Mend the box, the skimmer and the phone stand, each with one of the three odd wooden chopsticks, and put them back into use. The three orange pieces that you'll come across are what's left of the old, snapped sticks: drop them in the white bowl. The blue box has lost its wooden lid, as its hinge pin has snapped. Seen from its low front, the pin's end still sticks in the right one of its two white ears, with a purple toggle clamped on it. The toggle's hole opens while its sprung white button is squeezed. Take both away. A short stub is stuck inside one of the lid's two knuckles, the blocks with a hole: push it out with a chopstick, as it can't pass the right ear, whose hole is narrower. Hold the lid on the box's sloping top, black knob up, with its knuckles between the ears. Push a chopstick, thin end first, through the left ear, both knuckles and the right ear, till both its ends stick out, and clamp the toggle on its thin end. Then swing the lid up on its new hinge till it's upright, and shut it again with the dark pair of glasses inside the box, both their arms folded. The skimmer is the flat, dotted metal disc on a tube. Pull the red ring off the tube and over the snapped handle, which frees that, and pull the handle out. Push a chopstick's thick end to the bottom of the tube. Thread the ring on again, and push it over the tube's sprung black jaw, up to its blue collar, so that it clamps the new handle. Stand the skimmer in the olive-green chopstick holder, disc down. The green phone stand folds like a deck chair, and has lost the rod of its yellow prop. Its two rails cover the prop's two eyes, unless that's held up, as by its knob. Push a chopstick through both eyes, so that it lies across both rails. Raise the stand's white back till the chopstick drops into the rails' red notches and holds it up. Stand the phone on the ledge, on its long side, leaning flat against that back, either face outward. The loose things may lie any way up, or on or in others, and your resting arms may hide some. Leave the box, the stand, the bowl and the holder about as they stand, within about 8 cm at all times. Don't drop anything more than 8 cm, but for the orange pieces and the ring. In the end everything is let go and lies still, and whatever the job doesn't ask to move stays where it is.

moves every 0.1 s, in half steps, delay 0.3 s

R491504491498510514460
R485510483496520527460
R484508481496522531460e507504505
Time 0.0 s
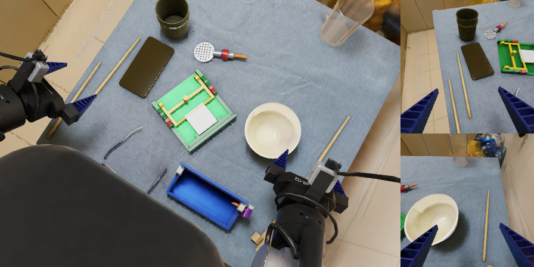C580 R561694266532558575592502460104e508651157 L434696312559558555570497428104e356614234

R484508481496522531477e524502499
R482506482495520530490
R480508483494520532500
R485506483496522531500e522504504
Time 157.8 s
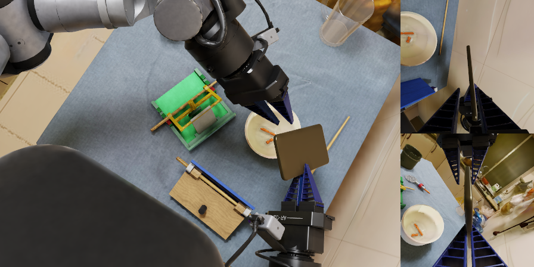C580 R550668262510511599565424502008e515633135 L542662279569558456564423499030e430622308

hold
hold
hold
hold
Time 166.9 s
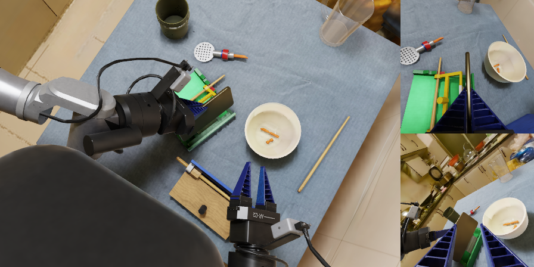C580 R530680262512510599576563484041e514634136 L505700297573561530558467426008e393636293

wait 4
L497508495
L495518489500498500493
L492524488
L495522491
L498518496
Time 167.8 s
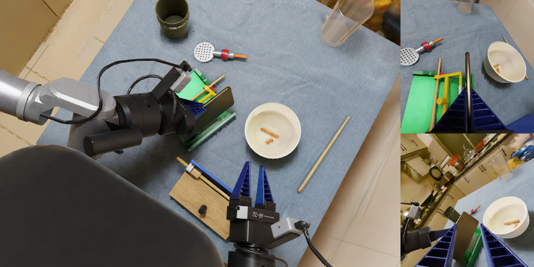C580 R529680263511510599576564485041e515635136 L505701297573561531558467426008e393637292

L499516494
L498510496498498501525
L498506496498500501525
L497504499498500501518
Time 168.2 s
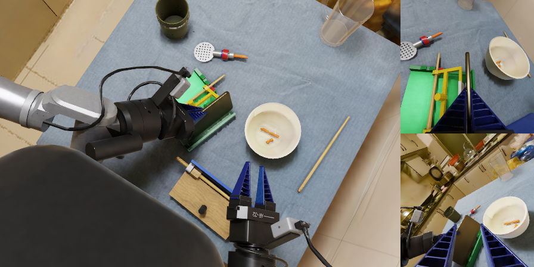C580 R529680263511510599576564485041e515635136 L505705295573561531559467426011e394639290

L498504501
L496504502
L496502500
L496502500
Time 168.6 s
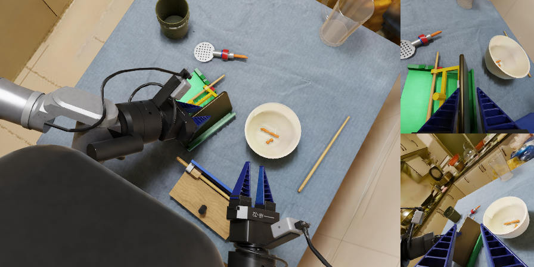C580 R529680263511510599576564485041e515635136 L505705295573561530559467426031e394639290

hold
hold
L477482489
L456464480
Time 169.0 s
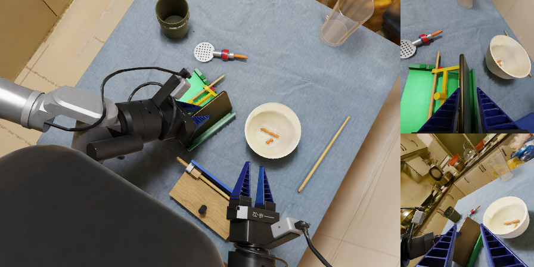C580 R529680263511510599576564485041e515635136 L504705295573562530559467426031e392638290

L472472485
L494488496
L500498504
L500498504
L500498504
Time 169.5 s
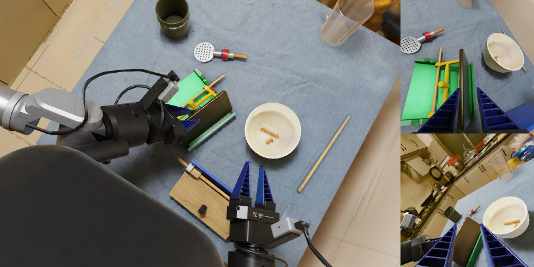C580 R529680263511510599576564485041e515635136 L500701292573562530559467426031e390633292

L502498504
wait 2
L507486523505512509500
L513474547510524520500
L518468562513530520500
L517476556511530521500
L516492562513528520500
L518504561513528520500
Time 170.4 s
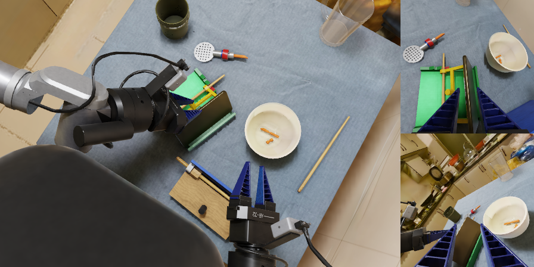C580 R529680263511510599576564485041e515635136 L501698299569569522551476417031e394626300

L512520563512528523500
L514524562512530523500
L514532562511528521500e565470521
L515536564511528521500e567482513
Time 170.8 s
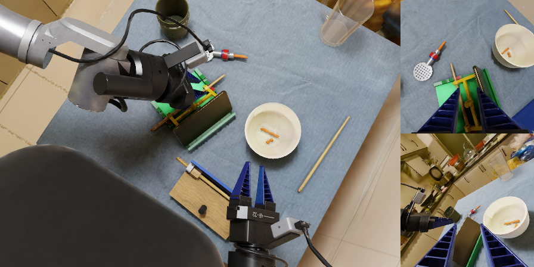C580 R529680263511510599576564485041e515635136 L505699312560579513531492405031e406612311

L514540562511526521500
L515538564511526521500
L508522541507514514500
L507518539508512512500
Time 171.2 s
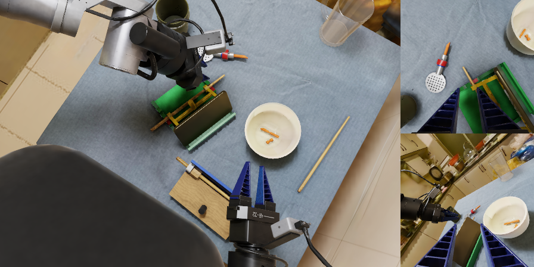C580 R529680263511510599576564485041e515635136 L507706322550586507513501401031e418608314

L507526535507518514500
L507524539506514512500
L502514526504508507500
L504510521503506505500
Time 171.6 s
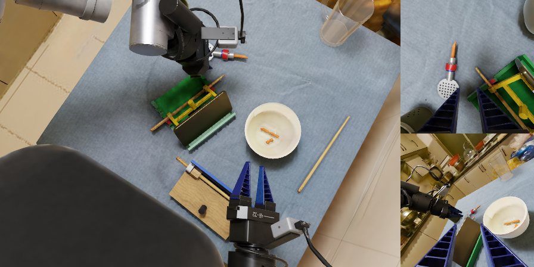C580 R529680263511510599576564485041e515635136 L509712330541591506497507400031e429608314

L505514518502508508500
L504514516502506508500
L503510514503504505500
L502508513502506504500
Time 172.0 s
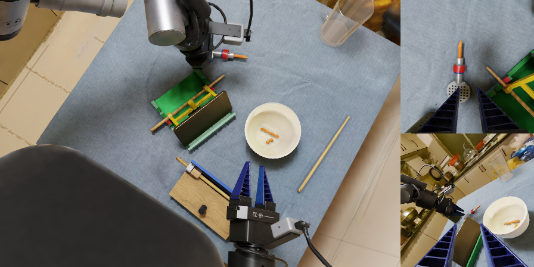C580 R529680263511510599576564485041e515635136 L510714335536593505490509401031e435610312

L502508508500504504500
L500508509500502504500
L502506508502504504500
L500506509
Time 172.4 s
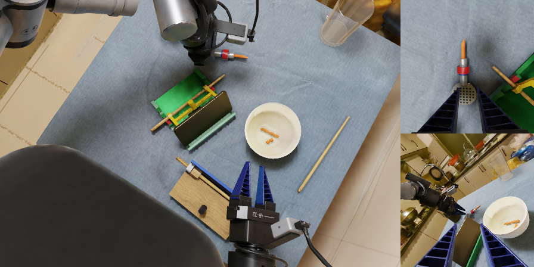C580 R529680263511510599576564485041e515635136 L510716337533594505486510401031e439612310

L502506504501504502500
L501504502
hold
hold
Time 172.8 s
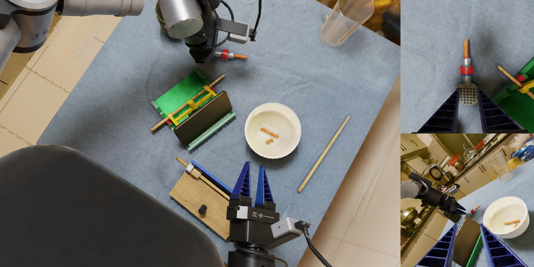C580 R529680263511510599576564485041e515635136 L511717339532595506484512402031e441614310

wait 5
L503514501498498501500
L505526502
L505528504
L503514505
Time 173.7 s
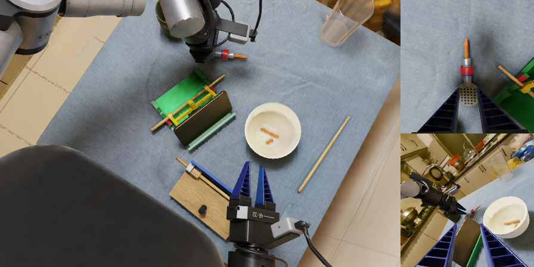C580 R529680263511510599576564485041e515635136 L511718339532595505484511402031e442615309

L505510504
L505512502
L503514501
L502510504
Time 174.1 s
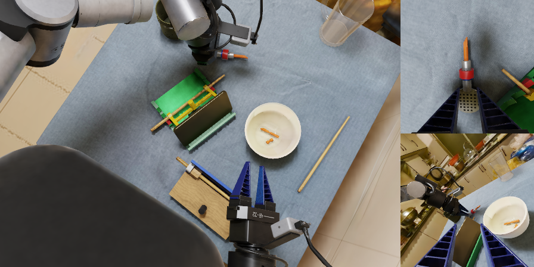C580 R529680263511510599576564485041e515635136 L512722339532595505484510402031e445619306

L504510503
L503510501
L501506502
L501504502
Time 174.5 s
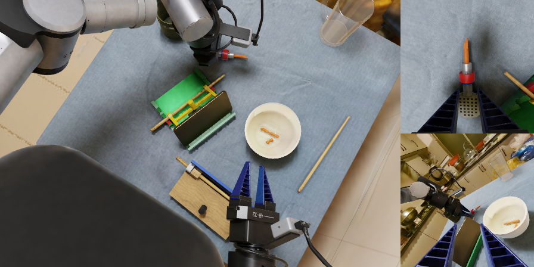C580 R529680263511510599576564485041e515635136 L513725339532595505484510402031e447621304

L501506502
L500504500500498500469
L500502500500498500469
L501500502501500502482
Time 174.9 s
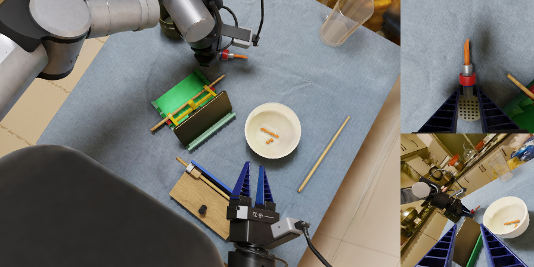C580 R529680263511510599576564485041e515635136 L513726339532595505485510402024e449622303

L499500503501502502485
L499500503500500500485
L498500501500500500485
hold
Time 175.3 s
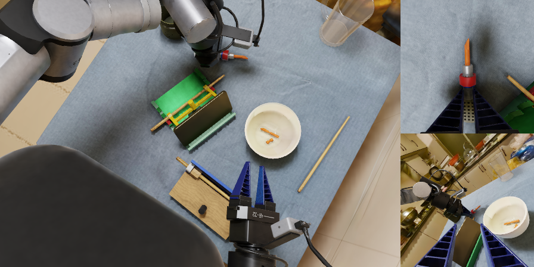C580 R529680263511510599576564485041e515635136 L513726339531595505484510402016e449622302

hold
hold
hold
R508500529 L500480500
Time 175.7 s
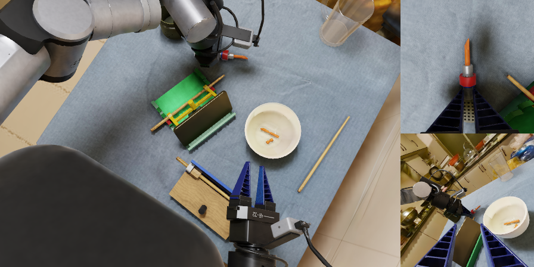C580 R530681264511511599576563484041e516637138 L513726339531595505485510402016e448621304

R514502558503500501500 L502460499
R515498569 L506452499501502497490
R514502567 L515456490500504491490
R516500571503500501500 L522458486501504484490
R515500569 L526460485500504482490
R514502567504500500500 L528462479502504481490
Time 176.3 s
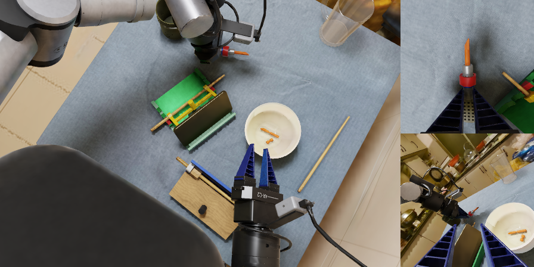C580 R532681275511510599575564485041e518643145 L514718339533594505485511402016e444616307

R513502570 L534460478502504477490
R514504567 L533464476502506477490
R515502569 L530466480502504477490
R516502571503500501500 L533464476501504475490
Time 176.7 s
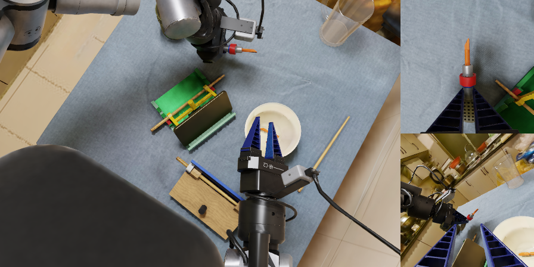C580 R536681289511507599575564487041e522651156 L519710336547588505484514402016e436612311

R514502567 L533464476499504476490
R516504566503500501500 L531464477500504478490
R518502570 L532462479502504477490
R517502568503500501500 L531462477502504477490e472516498
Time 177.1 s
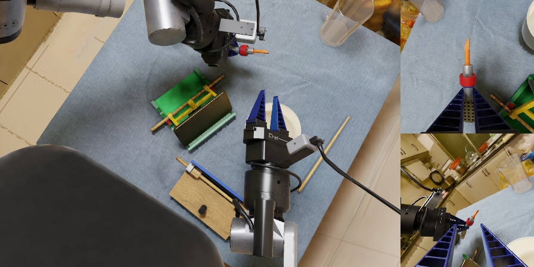C580 R538682303511506599575565488041e526656169 L526703332561579504485517403016e430611313

R511502539 L533460476501504475490e473522496
R505502511 L534460478500504473490
L528466481500504478490
L515482490501502488490
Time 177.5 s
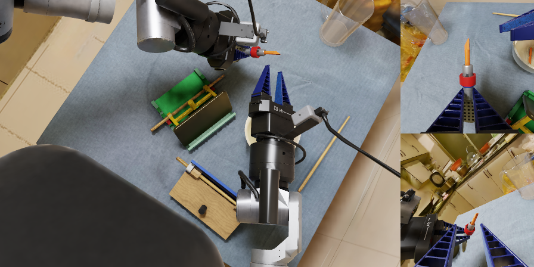C580 R541682315511504599575565489041e528658179 L533695327575566503485522404016e425613313

L513482491501502488490
L515480490500502487490
L515482490501502488490
L512484494500500491490
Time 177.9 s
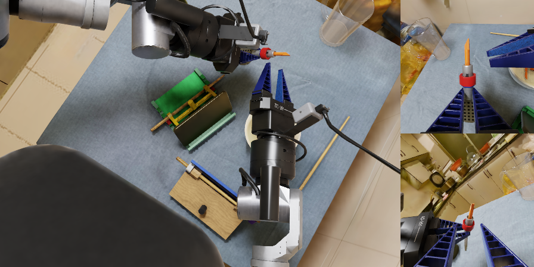C580 R541682315511504599575565489041e529658180 L536691325581558502486524404016e423615312

L512486492498500492490
L512488492499502494490
L510488493502502495490
L509490495502500495490
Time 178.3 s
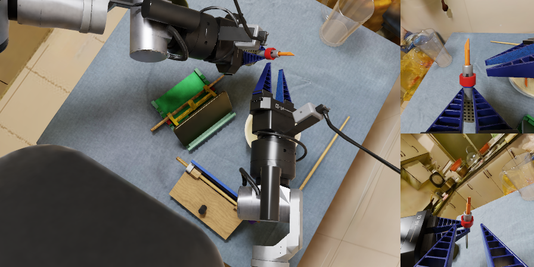C580 R541682315511504599575565489041e529658180 L538688324585553502487525404016e422617311

L508490494499500494490
L508490494
L507494496
L505494497
